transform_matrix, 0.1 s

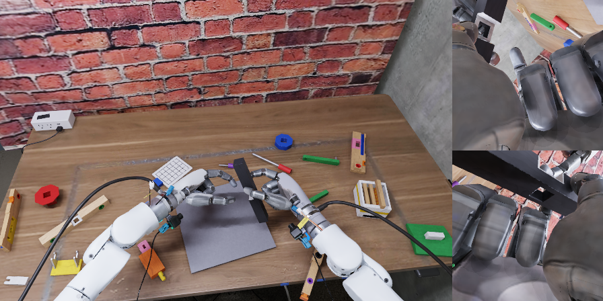R 489 -59 189, 25 96 -15, -92 28 27, 24, tips -56 -149 229, -54 -181 230, -26 -147 132, -5 -150 127, 11 -158 120. L 486 -17 165, -31 -85 -43, 95 -23 -23, 42, tips -75 143 218, -76 195 218, -34 149 120, -14 153 120, 4 157 115. Camera 41 66 873, 64 -10 -76, -15 -99 0
right matrix: -0.296 -0.923 0.246 0.489 -0.069 0.277 0.958 -0.059 -0.953 0.267 -0.146 0.189; gripper: 0.024; thumb: -0.056 -0.149 0.229; index: -0.054 -0.181 0.230; middle: -0.026 -0.147 0.132; ring: -0.005 -0.150 0.127; little: 0.011 -0.158 0.120
left matrix: -0.097 0.946 -0.310 0.486 0.473 -0.230 -0.850 -0.017 -0.876 -0.229 -0.425 0.165; gripper: 0.042; thumb: -0.075 0.143 0.218; index: -0.076 0.195 0.218; middle: -0.034 0.149 0.120; ring: -0.014 0.153 0.120; little: 0.004 0.157 0.115

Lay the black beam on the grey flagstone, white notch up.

right matrix: -0.278 -0.930 0.241 0.489 -0.039 0.261 0.964 -0.047 -0.960 0.258 -0.109 0.192; gripper: 0.000
left matrix: -0.098 0.946 -0.309 0.486 0.474 -0.229 -0.850 -0.017 -0.875 -0.230 -0.426 0.165; gripper: 0.041
